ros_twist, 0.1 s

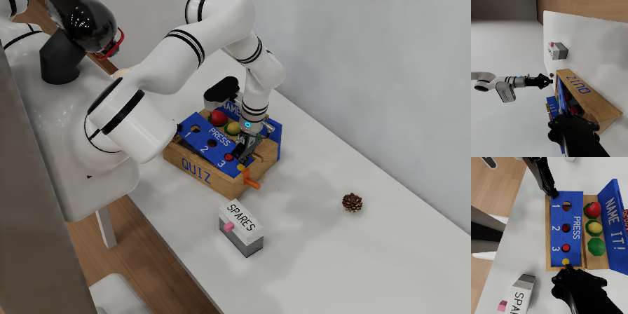R 369 -66 100, 1 18 -98, 99 14 4, 0. L 303 120 118, 70 -68 -23, -5 28 -96, 5. Camera -260 -773 1032, 46 55 -70, 76 -65 0

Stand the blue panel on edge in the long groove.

right_twist: {linear: {x: 0.001, y: -0.154, z: -0.010}, angular: {x: -0.66, y: -0.24, z: -0.05}}
right_gripper: {position: 0.000}
left_twist: {linear: {x: 0.000, y: 0.002, z: 0.056}, angular: {x: 0.00, y: 0.00, z: 0.00}}
left_gripper: {position: 0.000}
